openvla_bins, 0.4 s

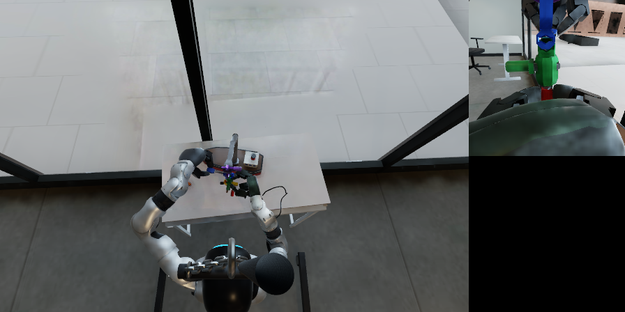R -14 101 922, -98 -19 11, 22 -90 37, 12, tips -28 77 130, -23 91 128, -57 44 58. L -95 53 867, 55 55 63, 34 -84 43, 16, tips 21 67 120, 22 87 124, 50 34 46. Camera 1100, 1 -42 -91

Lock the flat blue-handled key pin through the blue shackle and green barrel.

129 126 124 128 132 133 0 128 128 128 128 128 128 128 128 128 128 128 128 128 128 128 0 128 128 128 128 128 128 128 128 128
